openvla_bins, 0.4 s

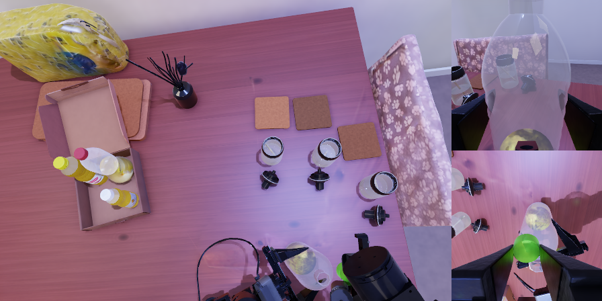R 226 226 532, 0 8 100, 6 100 -8, 31. L 197 260 654, 88 -47 7, 48 86 -16, 75. Camera 851, -12 -25 -96

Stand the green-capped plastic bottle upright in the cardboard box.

116 135 125 127 125 115 0 129 130 133 128 129 128 98
